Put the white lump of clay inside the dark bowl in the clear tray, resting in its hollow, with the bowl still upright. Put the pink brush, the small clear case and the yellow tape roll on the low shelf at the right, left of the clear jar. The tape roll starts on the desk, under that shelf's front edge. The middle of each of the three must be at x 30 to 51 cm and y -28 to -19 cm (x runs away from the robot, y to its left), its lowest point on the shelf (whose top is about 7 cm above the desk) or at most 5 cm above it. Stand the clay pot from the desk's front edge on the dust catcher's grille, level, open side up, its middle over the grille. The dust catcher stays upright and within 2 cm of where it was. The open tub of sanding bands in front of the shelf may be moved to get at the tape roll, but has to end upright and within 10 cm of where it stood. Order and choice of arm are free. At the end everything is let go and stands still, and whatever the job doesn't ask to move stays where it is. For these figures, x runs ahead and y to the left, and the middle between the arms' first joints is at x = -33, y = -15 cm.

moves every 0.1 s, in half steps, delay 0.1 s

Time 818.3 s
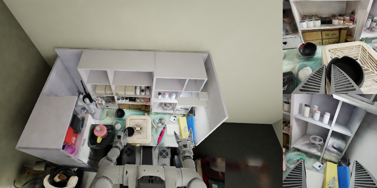C558 R585812361507538592595469505119e540773205 L472844374518557580598499478012e412785233

L574512551
L544522534
L523524523
L509512512502498500518
L502502506500498500518
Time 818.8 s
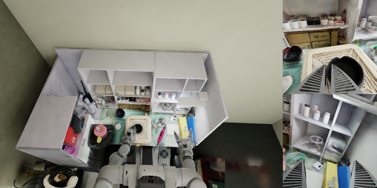C558 R585812361507538592595469505119e540773205 L486849382518556581597500478013e418798247

L498502502500500500516
hold
hold
hold
hold
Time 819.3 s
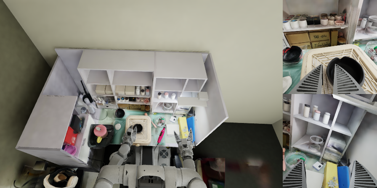C558 R585812361507538592595469505119e540773205 L486849382518556581598500478028e418799247

hold
hold
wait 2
R500500500500500500460 L497478488500500500505
R500500500500500500460 L495458478500500500505
R500500500500500500460e539502482 L503442468
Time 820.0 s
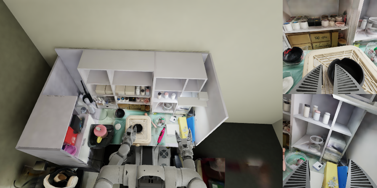C558 R585812361507538592595469505086e540773205 L485846381518555581598500478031e418798247

R500500500500500500474e549502478 L508436464
R496504498498498500484 L537458478498508500500
L562482493496512500500
Re533500486 L593502512496518502500
Re541500484 L613510525496520502500
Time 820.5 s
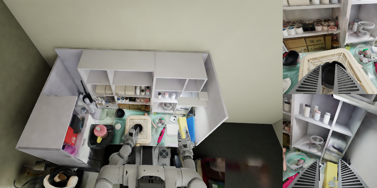C558 R585812361507538592595469505047e545773203 L494838376522558579596500472032e421801249

R496502500 L620518532496522502500
L622516534496522502500e545538616
L620516534496522502500e545528616
L618514537498520504500
Re524498491 L622516534498520502500
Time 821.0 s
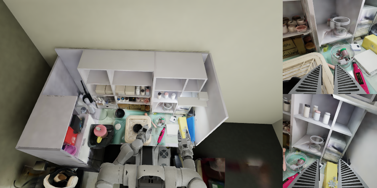C558 R585812361507538592595469506047e549773201 L525844381536562570589500454032e433810274

Re524498491 L622516534496522502500
L608512533496520504500e547492604
L601508527498518502500e541484598
L571504525500512502500
L551500518500508500500
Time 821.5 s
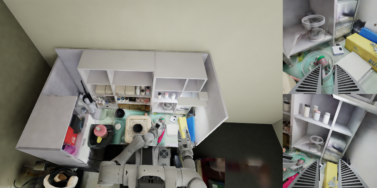C558 R585812361507538592595469506047e552773201 L552849387545565561580500440032e445810297

L530498507
L514496503e501494516
L506496498
hold
L504498498
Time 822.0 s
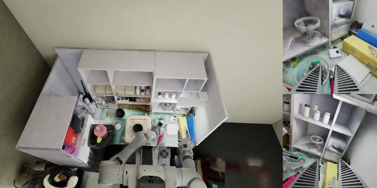C558 R585812361507538592595470505047e552773200 L556849389547565559579500438032e447809302

L504498498
L504498498
L504498498
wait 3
L504518506
L509536512
L503556520
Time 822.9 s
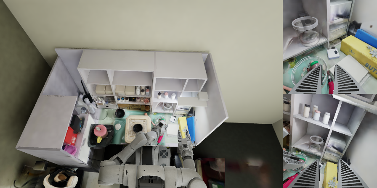C558 R585812361507538592595470505047e552773200 L559851389548565559578499437032e447809303

L505560524
L501548520e493492518
L499534516e495492514
L497524512
L498520508
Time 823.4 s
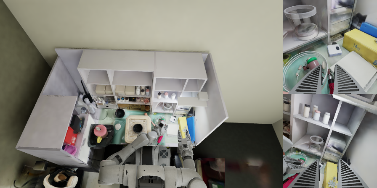C558 R585812361507538592595470505047e552773200 L561862392547565559578500438032e446807306

L496512504500500502468
L496506502500500502468
L496504502500500502486
L496506500500500502492
L496506500500500502492
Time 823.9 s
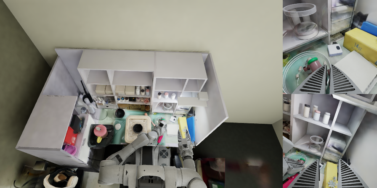C558 R585812361507538592595470505047e552773200 L561863393547565559578500438008e446807307

L494506500500500502492
L496506500
L496506500
L496506500
L496504500
L496504500
L496504500
L496504500
L496506500
L494480500
L492456502
L496422502
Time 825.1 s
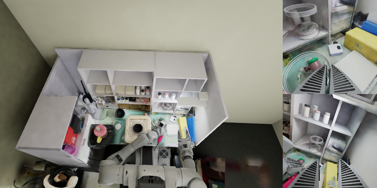C558 R585812361507538592595470505047e552773200 L560861393546566559578501438007e446807307

L500398504500500498494
L498390506502500498495
L496392504502502498495e525494519
L470420507500500498495e497492514
L441444517502496498495
